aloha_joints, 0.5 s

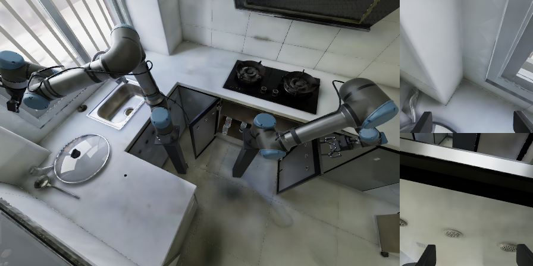R joints -170 -139 -89 -83 101 -177, 4 -798 617, 8 69 -72, 99 0 12, 87. L joints 20 -95 -95 -41 85 7, -77 987 1101, -11 63 -77, 98 18 0, 87. Camera -551 0 1698, 51 7 -86, 7 -100 -4
[0.349, -1.656, -1.666, -0.719, 1.478, 0.130, 1.00, -2.965, -2.433, -1.547, -1.451, 1.760, -3.095, 1.00]

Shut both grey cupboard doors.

[0.196, -1.485, -1.809, -0.870, 1.510, 0.287, 1.00, -2.965, -2.433, -1.546, -1.452, 1.760, -3.095, 1.00]
